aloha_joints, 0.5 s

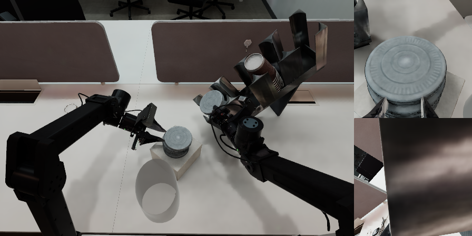R joints 23 85 43 35 3 51, 428 -130 202, 92 34 -17, 9 -63 -77, 12. L joints -13 111 86 -53 63 79, 348 61 156, -14 -90 -42, -99 15 0, 35. Camera -16 -3 733, 61 2 -80, 1 -100 -1
[-0.235, 1.929, 1.507, -0.932, 1.107, 1.379, 0.39, 0.394, 1.488, 0.756, 0.604, 0.060, 0.891, 0.13]

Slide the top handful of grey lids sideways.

[-0.283, 1.910, 1.480, -0.820, 1.094, 1.260, 0.38, 0.257, 1.646, 0.658, 0.867, -0.087, 0.867, 0.28]
